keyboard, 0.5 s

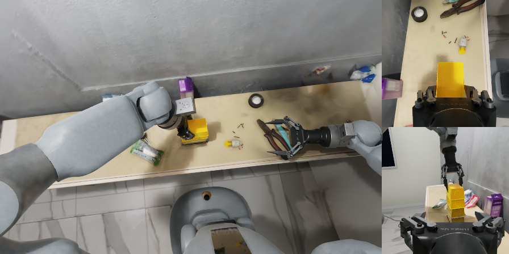R 244 716 151, -99 17 3, 4 5 100, 101. L -13 739 193, 34 94 6, 14 1 -99, 60. Camera 906, -3 97 26, 100 3 0

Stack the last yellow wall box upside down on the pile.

L> f1 s1 z29
